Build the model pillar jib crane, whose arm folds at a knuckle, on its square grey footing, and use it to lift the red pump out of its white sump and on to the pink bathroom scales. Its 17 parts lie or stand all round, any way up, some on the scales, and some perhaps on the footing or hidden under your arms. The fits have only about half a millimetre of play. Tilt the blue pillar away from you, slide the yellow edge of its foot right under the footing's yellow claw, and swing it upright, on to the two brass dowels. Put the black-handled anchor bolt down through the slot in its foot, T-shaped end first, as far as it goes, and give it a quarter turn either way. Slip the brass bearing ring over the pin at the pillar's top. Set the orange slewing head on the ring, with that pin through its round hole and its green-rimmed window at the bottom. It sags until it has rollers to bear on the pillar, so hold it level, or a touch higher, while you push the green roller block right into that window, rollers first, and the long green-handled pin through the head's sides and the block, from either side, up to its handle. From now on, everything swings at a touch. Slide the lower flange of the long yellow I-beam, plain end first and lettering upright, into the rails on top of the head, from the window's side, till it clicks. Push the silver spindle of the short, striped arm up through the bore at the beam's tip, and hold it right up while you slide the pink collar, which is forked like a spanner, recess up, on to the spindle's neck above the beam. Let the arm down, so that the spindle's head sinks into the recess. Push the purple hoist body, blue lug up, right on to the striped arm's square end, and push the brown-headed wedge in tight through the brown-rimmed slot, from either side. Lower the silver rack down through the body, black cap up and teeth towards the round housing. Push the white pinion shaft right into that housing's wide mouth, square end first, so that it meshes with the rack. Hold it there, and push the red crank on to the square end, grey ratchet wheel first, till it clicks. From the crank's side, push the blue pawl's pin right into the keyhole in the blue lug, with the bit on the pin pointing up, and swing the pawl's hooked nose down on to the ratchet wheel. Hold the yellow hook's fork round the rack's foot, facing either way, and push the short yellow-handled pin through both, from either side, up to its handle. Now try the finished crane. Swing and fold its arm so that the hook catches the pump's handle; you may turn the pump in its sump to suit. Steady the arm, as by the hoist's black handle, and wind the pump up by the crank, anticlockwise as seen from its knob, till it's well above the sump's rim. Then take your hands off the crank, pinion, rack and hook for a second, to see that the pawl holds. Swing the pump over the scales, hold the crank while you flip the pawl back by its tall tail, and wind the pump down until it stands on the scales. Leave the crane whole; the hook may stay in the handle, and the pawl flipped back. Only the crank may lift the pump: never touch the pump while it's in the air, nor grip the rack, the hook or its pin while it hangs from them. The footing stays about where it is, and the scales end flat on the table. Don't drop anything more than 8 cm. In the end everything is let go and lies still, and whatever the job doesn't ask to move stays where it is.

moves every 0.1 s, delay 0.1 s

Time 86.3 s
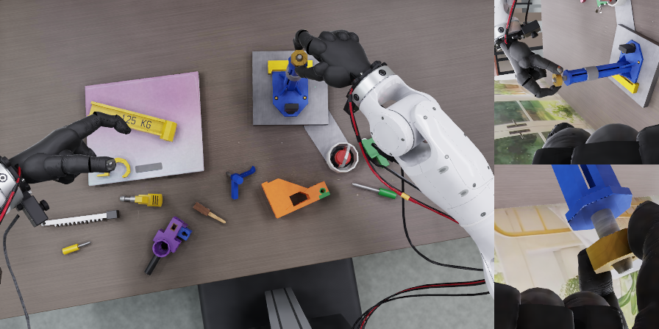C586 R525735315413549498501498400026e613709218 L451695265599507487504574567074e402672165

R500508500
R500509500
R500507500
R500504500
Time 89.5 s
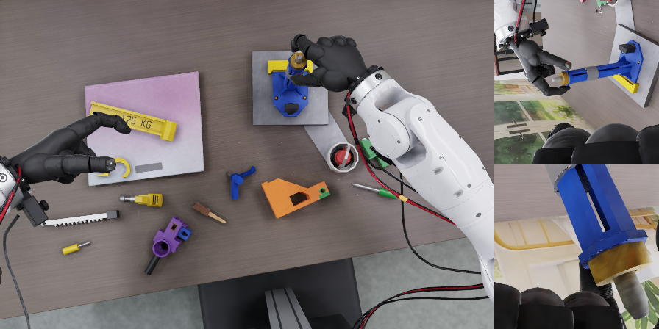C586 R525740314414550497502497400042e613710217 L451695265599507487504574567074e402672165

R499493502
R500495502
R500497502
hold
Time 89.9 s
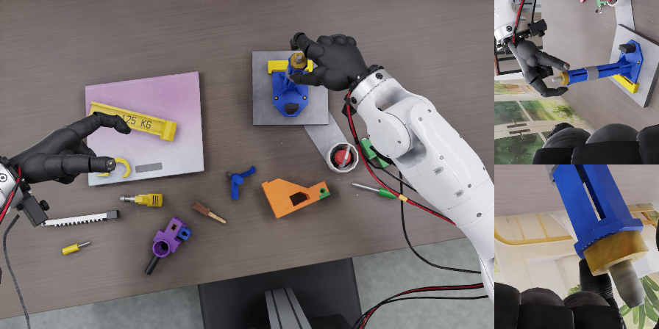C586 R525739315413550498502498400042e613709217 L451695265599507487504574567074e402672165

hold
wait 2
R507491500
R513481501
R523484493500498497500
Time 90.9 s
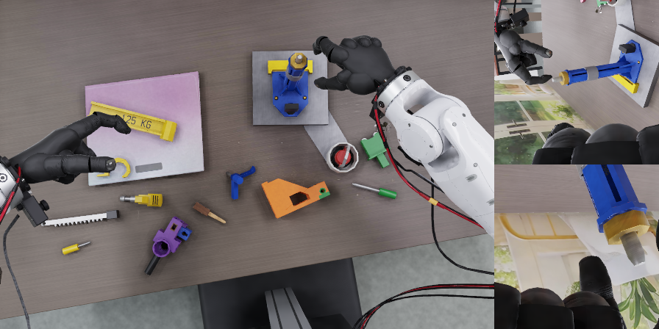C586 R536732310417556494506499400042e623704214 L451695265599507487504574567074e402672165

R522516470500494490500
R514512479499496493500
R512513479500496493507
R513516473501494490507
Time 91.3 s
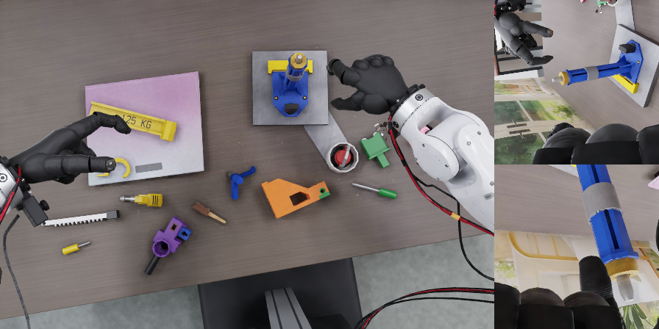C586 R543736301425565490512500401043e631700208 L451695265599507487504574567074e402672165

R516520468501494489500
R510514477500496493500
R507515477500496493500
R507518472501495491500
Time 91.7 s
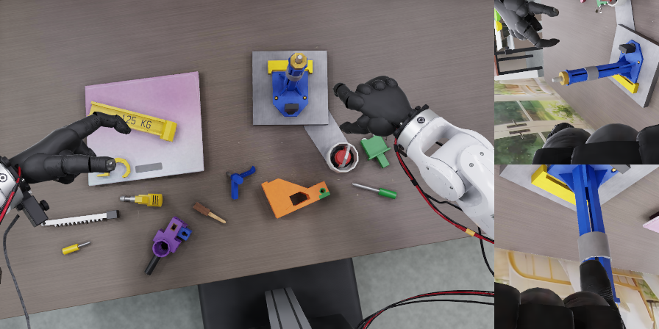C586 R548741292434574487519500402048e637696204 L451695265599507487504574567074e402672165

R509522466501494489500
R506515477500496493500
R502516477500496494506
R502520472502496491506
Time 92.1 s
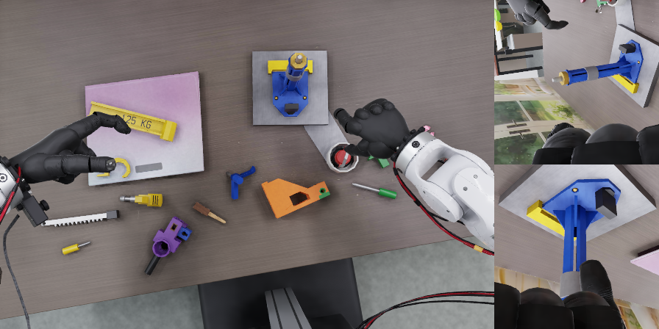C586 R550747282444581485525500403049e640693200 L451695265599507487504574567074e402672165

R501525465501495490500
R500517476500496493500
R498517477500496493500
R496520473502496492500
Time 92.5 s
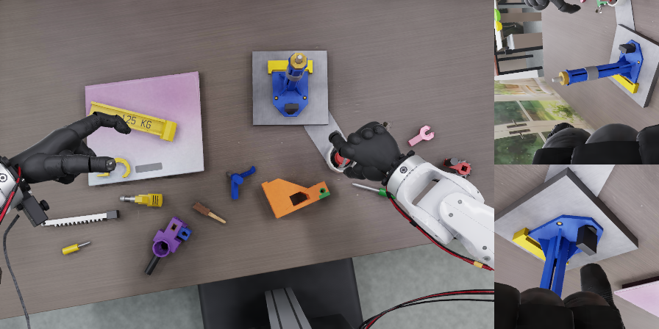C586 R551754273455588485531500405053e641693198 L451695265599507487504574567074e402672165

R493526465501495491500
R495518475500497494500
R493516478500498495500
R492517479502497494500
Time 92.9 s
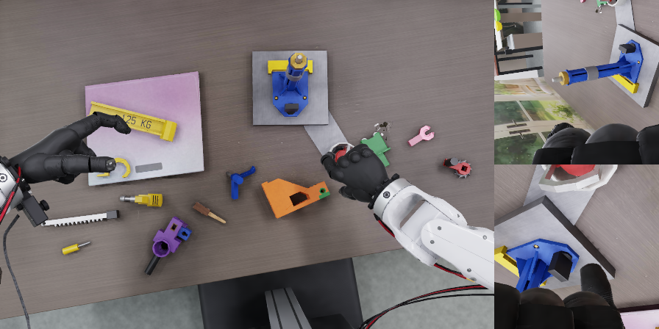C586 R549761264465593487535500406053e641694197 L451695265599507487504574567074e402672165

R490518475500497495500
R493515480500498496500e495512495
R494512484500498497500e496510495
R495510487499499498500
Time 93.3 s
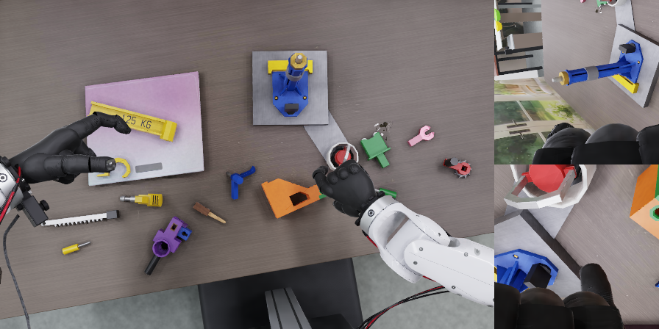C586 R546766257472595489538500408053e639698196 L451695265599507487504574567074e402672165

R495508490500499498500
R495507491
R496507491499499498500
R497506492
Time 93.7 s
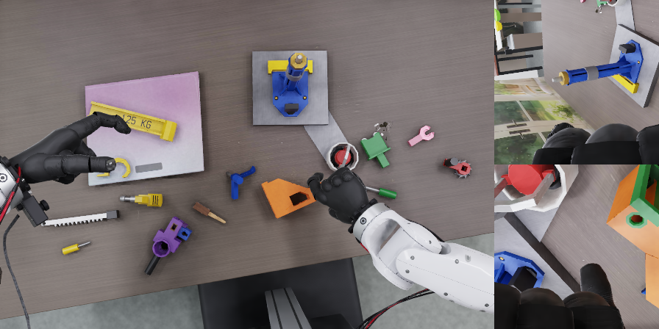C586 R544769255475596489539500408053e638701196 L451695265599507487504574567074e402672165

R496506492500500498500
R497506493
R497505493
R500503495
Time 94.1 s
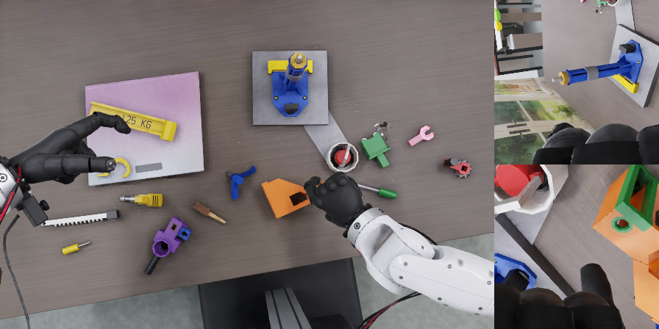C586 R543770253477597490540500408053e636702196 L451695265599507487504574567074e402672165

R501502497
R501502497
R501502497
R501502497
R501501498
R500501499
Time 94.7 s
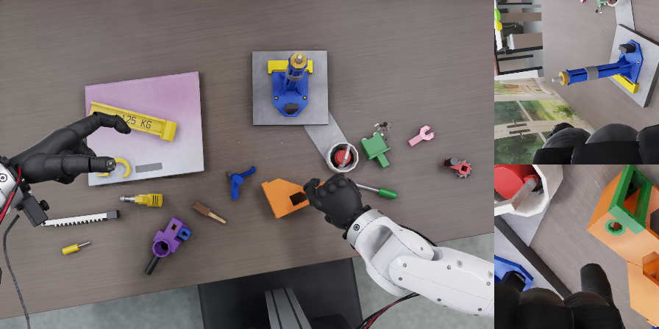C586 R543771252477597489540499408053e636703196 L451695265599507487504574567074e402672165

hold
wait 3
R496508505500499500490
R492516510500499499490
R494519510
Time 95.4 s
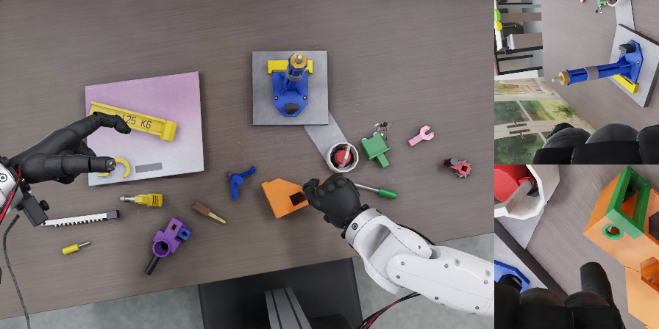C586 R542773253477597488540498408047e635704196 L451695265599507487504574567074e402672165

R497518507
R500515503
R501512501
R500506500500499501491
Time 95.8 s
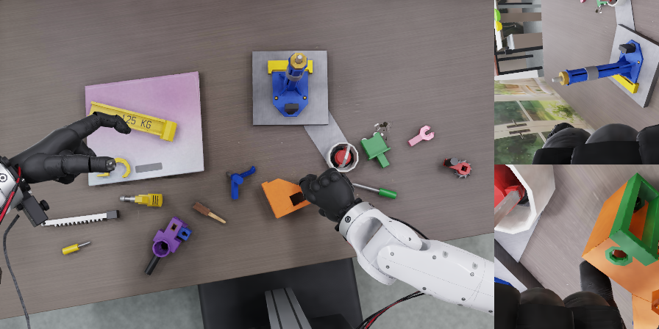C586 R541780255478597489540499408045e632707197 L451695265599507487504574567074e402672165

R500502500500499501491
hold
hold
hold
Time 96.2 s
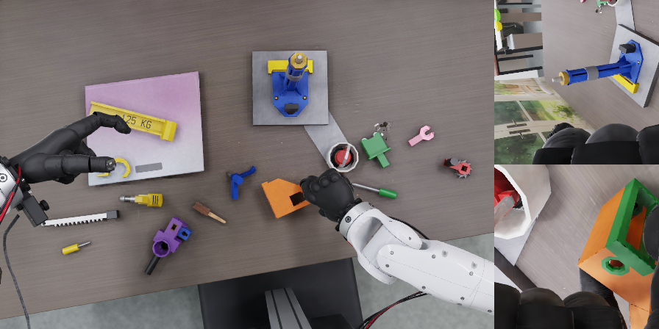C586 R541781255477597489541499409035e632707197 L451695265599507487504574567074e402672165

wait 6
R500499501500500500494
R500500500500500500494
hold
hold
hold
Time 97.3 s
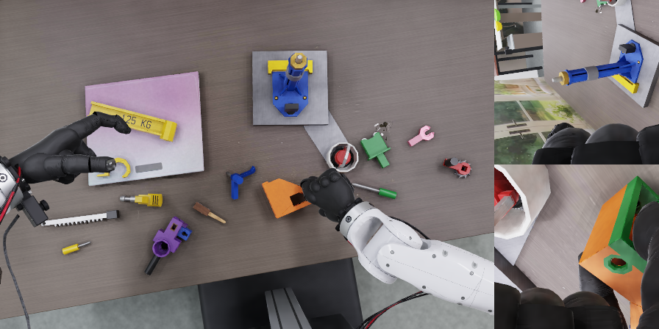C586 R541781255477597488541499409029e632707197 L451695265599507487504574567074e402672165

hold
R500500500500500500472
R500500500500500500472
R500500500500500500475
R500500500500500500475
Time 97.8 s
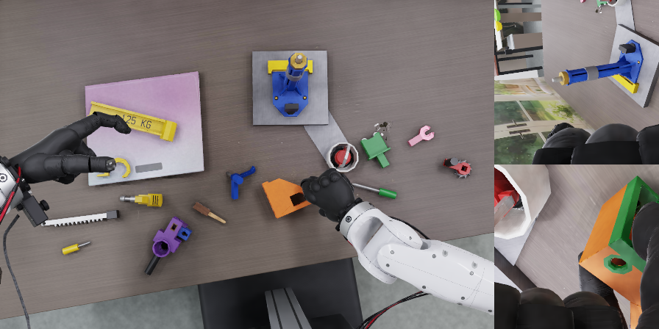C586 R541781255477597488541499409029e632707197 L451695265599507487504574567074e402672165

R500500500500500500475
R500497500
R500494500
R499487500
R499482502
R498477503
R499474502
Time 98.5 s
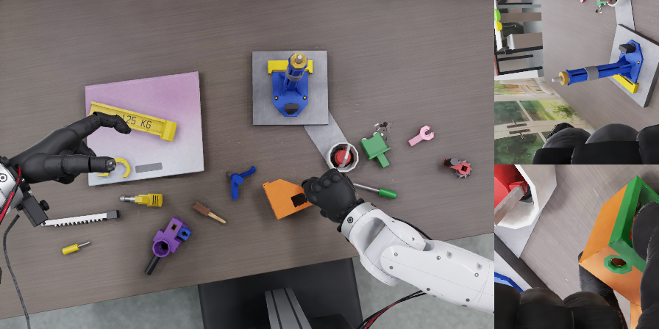C586 R542776255478597488541498409029e634706197 L451695265599507487504574567074e402672165

R498482501
R498492502
R499498501
R500498501
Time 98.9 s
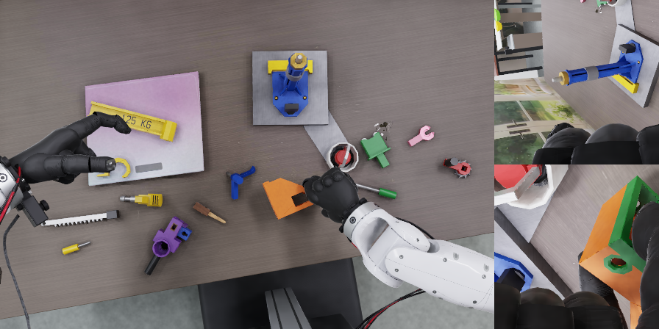C586 R541771255477597488541499409029e635704198 L451695265599507487504574567074e402672165

hold
R499498501
R499498501
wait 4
R496494502497502506490
R492487504493504512490
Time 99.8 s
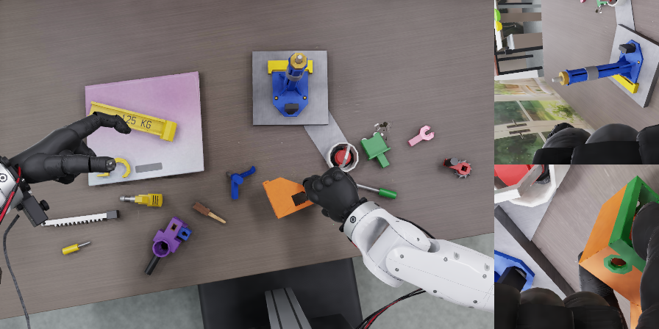C586 R541770255475596487541498409029e635704198 L451695265599507487504574567074e402672165

R491484508492504514490
R492484509492504515490
R493485509492504515490
R494485508492504514490
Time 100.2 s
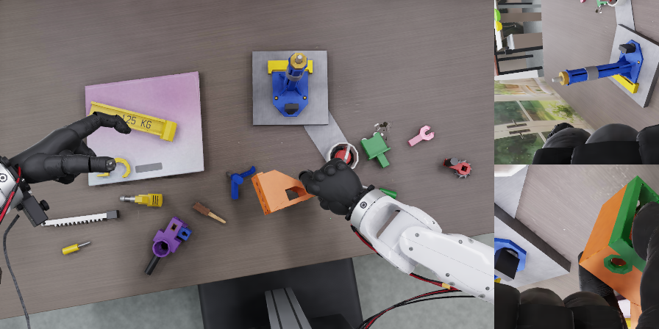C586 R536763257452585476536494407029e636702197 L451695265599507487504574567074e402672165

R493485508492504514490
R492485508492505514490
R492486508491505515490
R492485507491504515490
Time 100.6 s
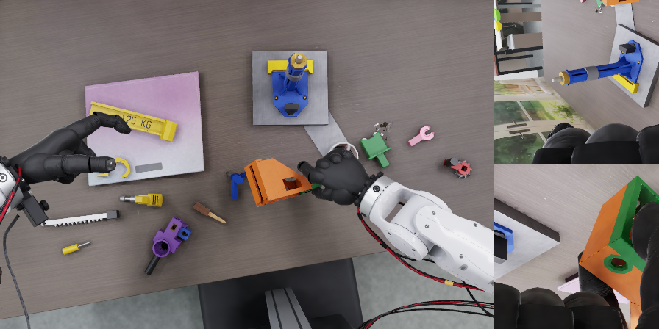C586 R532757260436571470533490406029e636702196 L451695265599507487504574567074e402672165

R493486508492504514490
R492486508492504515490
R491486508491505515490
R492486508491505515490
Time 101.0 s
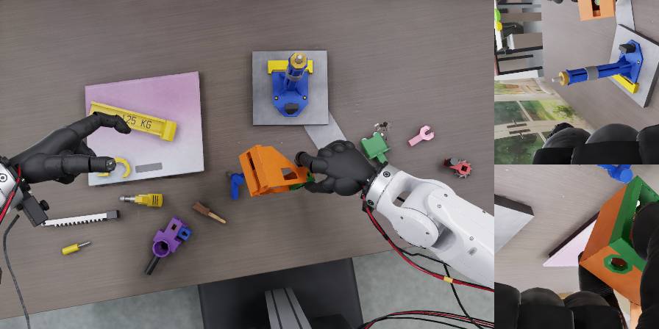C586 R528751262421551466530485406029e636704195 L451695265599507487504574567074e402672165

R491485507491504515490
R491487507491504515490
R495493505495503508490
hold
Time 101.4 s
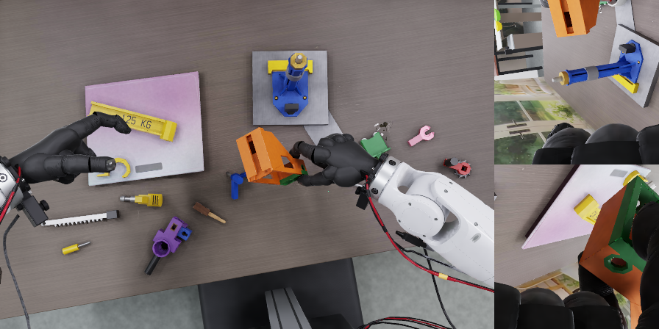C586 R525744265411529466529480406029e634707195 L451695265599507487504574567074e402672165

hold
hold
hold
L506503500507504502500
L512506500514507505500
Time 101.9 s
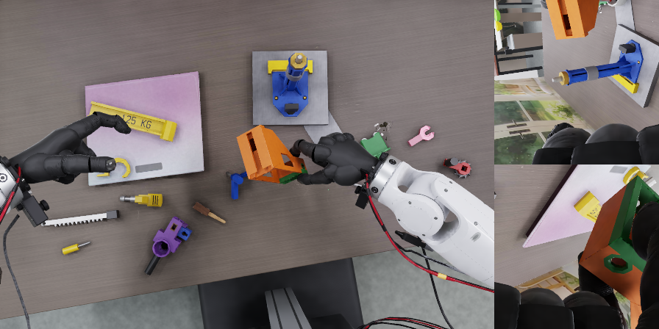C586 R525744265410528467528479406029e633707195 L451695265599508486504572569074e402673165

L516509499516508506500
L517509498515508505500
L516509498515508505500
L516509498515508506500
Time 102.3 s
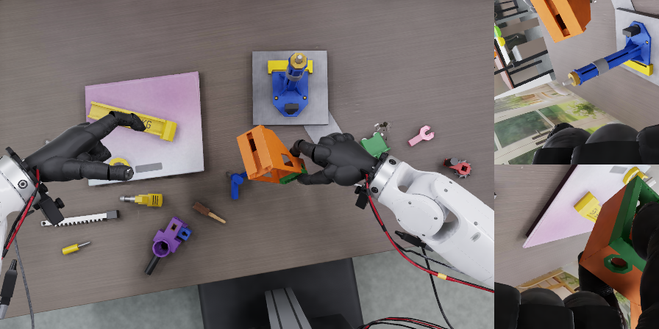C586 R525744265410528466528479406029e633707195 L456698265596520479507555583074e402674165

L517509498515508506500
L517509498516509505500
L517509498515509505500
L516509498515508505500
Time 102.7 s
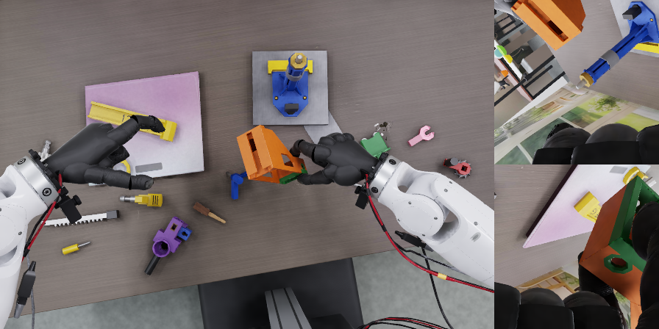C586 R525744265410528466528479406029e633707195 L462701265590534474514535593074e403675165

L517508498516508505500
L517509497515508505500
L517508497515508505500
L516508498515508506500
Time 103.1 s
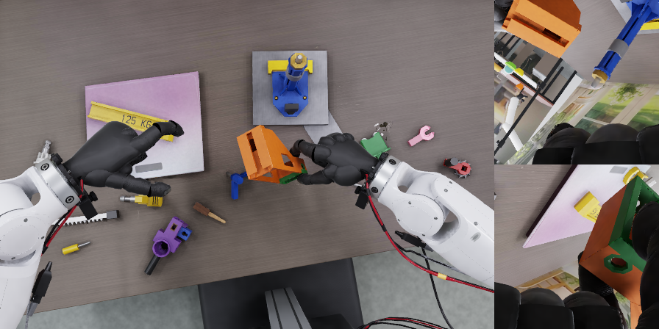C586 R525744265410528467528479406029e633707195 L468704264584547474523514596074e403677166

L517508498515509506500
L517507498516509505500
L517507498516508505500
L516508498515508505500
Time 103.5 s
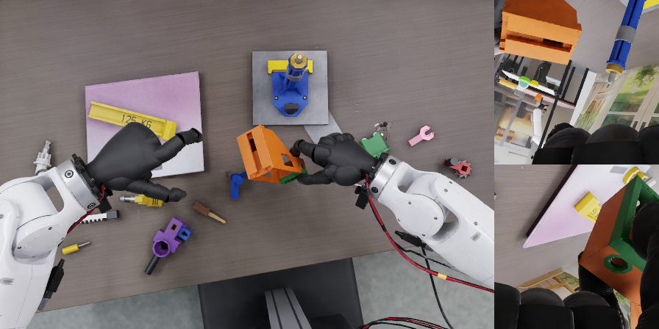C586 R525744265410528467528479406029e633707195 L474708264576561477534493594074e404679167

L517507498515508505500
L517507498515508505500
L517507498515509505500e506515504
L516507498515509505500e506516504
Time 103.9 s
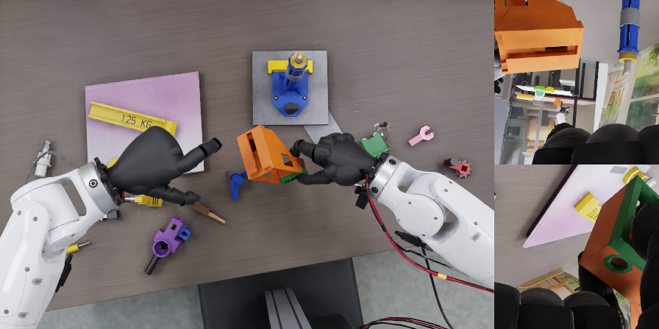C586 R525744265410528467528479406029e633707195 L481711264568572484546476586074e405683169

L516506499516508504500
L516506498516508504500
L517507497515508505500
L517507498515508505500
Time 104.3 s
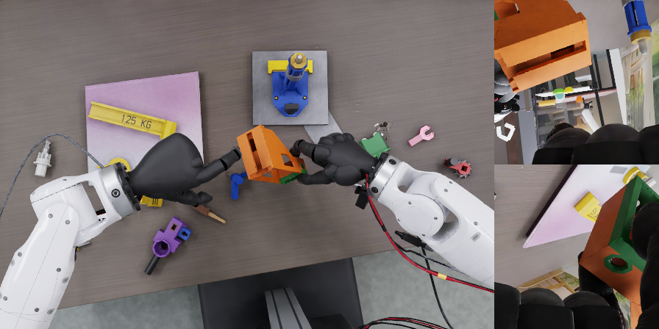C586 R525744265410528467528479406029e633707195 L487714263560580494558461572074e408689170

L517507498516508505500
L516507498515508505500
L515506498514508504500
L513504499512506503500e501500506
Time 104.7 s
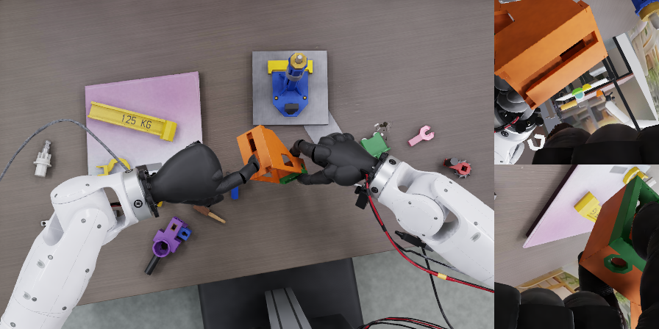C586 R525744265410528467528479406029e633707195 L493718263553584507569452554074e410692172

L510505499509505503500e500497505
L506503499505503502500
L505501500504502501500
L506502500506503502500
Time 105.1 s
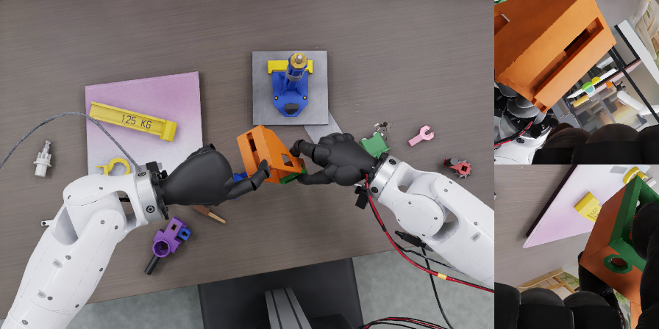C586 R525744265410528467528479406029e633707195 L496719263551585513574449544074e410693174

L508503499507504503500
L508503499507504502500
L507501499506503501500
L504501500503501501500
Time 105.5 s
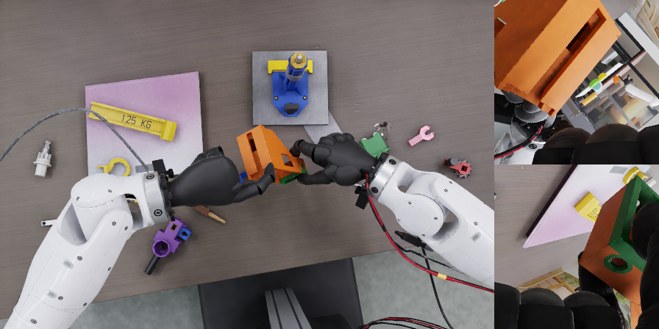C586 R525744265410528467528479406029e633707195 L499721263549585520578447535074e411693175

L502500499
hold
hold
hold
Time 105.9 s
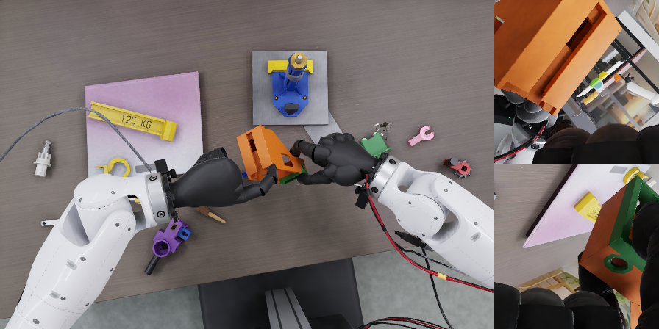C586 R525744265410528467528479406029e633707195 L499720262548585521578447534074e412694175

hold
L507502503500501500493
L513504505500501500493
L513504505
L508506506
L505506507
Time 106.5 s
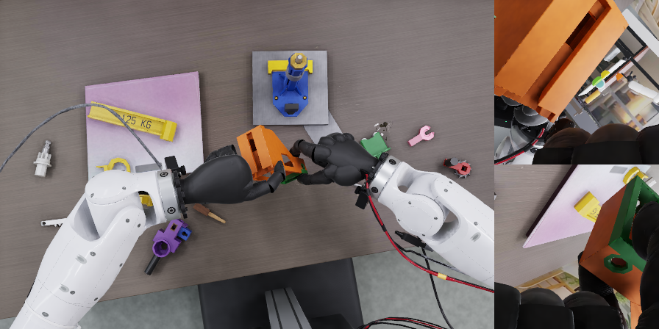C586 R525744265410528467528479406029e633707195 L503722264549585520578447534069e413696178

L504506506
L504505505
L503503503
L502503503
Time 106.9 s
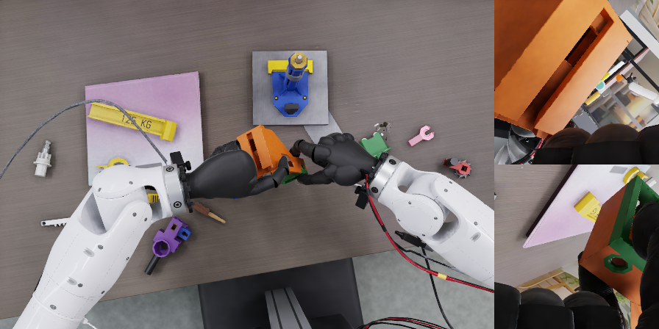C586 R525744265410528467528479406029e633707195 L505724266548585520578448534069e415697180

L502505505
L502505505
L501502503499500500491
L500500501500500500491
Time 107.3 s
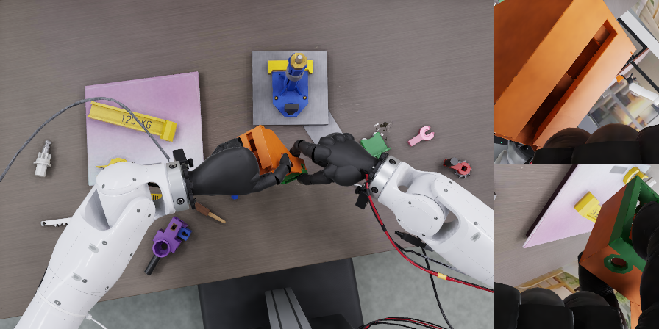C586 R525744265410528467528479406029e633707195 L506726267548585520578448534066e416698181

hold
hold
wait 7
L500500500500500500493
L500500500500500500493
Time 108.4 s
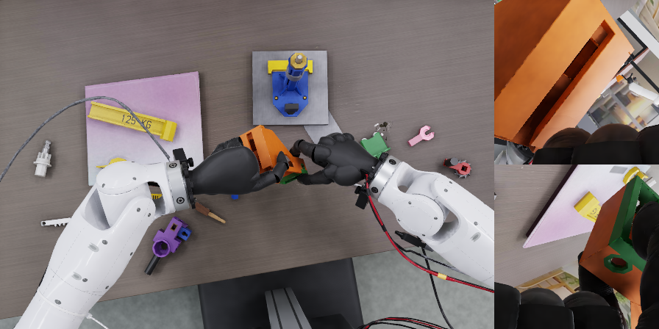C586 R525744265410528467528479406029e633707195 L506726267548585520578448534058e416698181

hold
hold
hold
hold
L500500500500500500460
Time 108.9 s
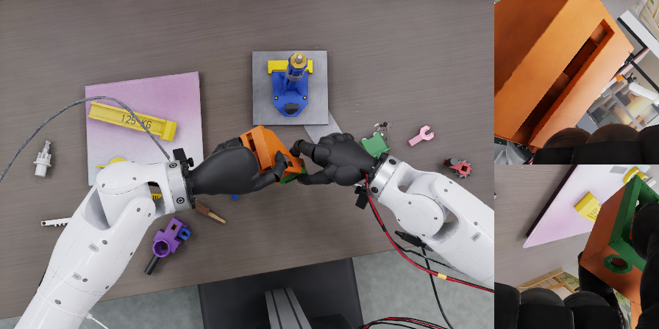C586 R525744265410528467528479406029e633707195 L506726267549585520578448534053e416698181

L500500500500500500460
L500500500500500500460
L500500500500500500460
L500500500500500500460
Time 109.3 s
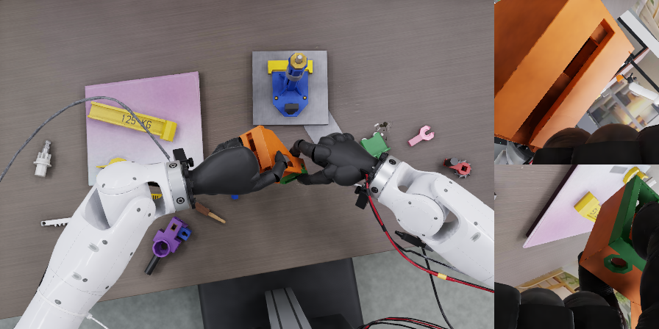C586 R525744265410528467528479406029e633707195 L506726267549585520578448534053e416698181

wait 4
R500500500500500500514
R500500500500500500507
hold
hold
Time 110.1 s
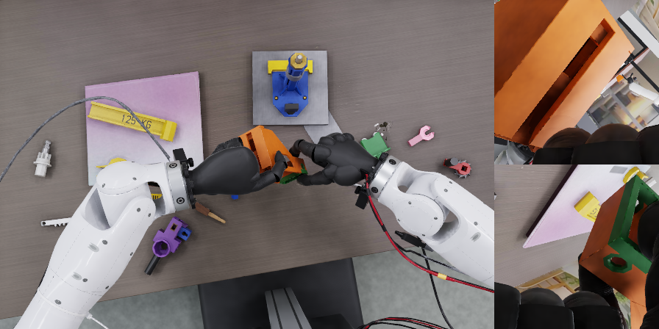C586 R525744265410528467528479406031e633707195 L506726267548585520578448534053e416698181

hold
hold
R500500499500500500512
R500501499500500500512
R500501500500500500506
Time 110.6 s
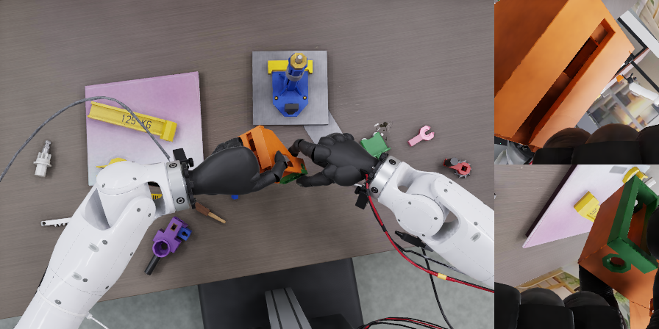C586 R524744265410528466528479406039e633707195 L506726267548585520578448534053e416698181

hold
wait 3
R504496502
R508492504
R514486508
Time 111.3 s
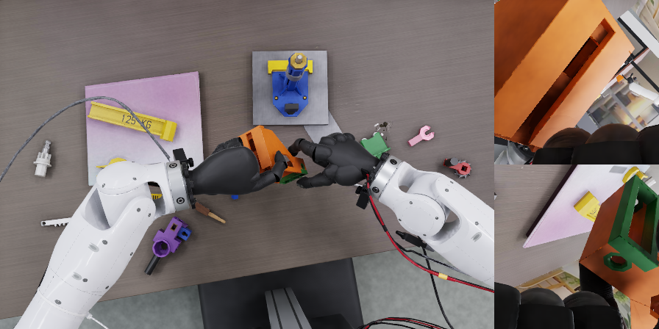C586 R525744265410528466528479406042e634707195 L506726267548585520578448534052e416698181

R518482510
R512488507
R504495503
hold
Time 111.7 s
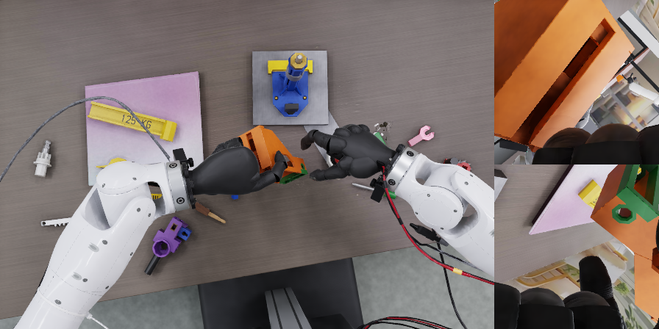C586 R530739268410528467528479406042e637703195 L506726267548585520578448534052e416698181

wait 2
R508491502500499498509
R516483506500499495509
R523476511501500493512 L502496504500500502490
R524473511502500492509 L505492509500500504490
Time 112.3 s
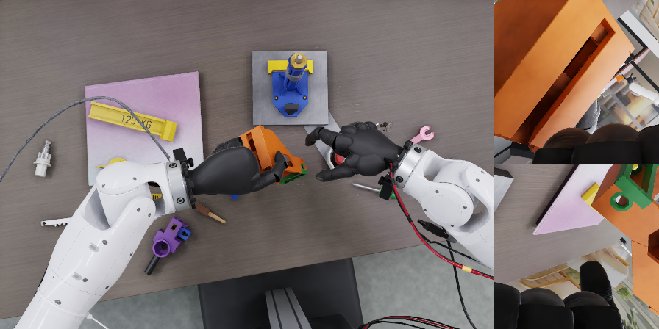C586 R534735269412532465528477407052e639699195 L506726267548586520579448534052e416698181

R525472512502500492500 L508488511500500505490
R516481508501500495500 L505491508
R517482508501500495509 L507489512501501505490
R521478508500500493509 L511488519500501508490
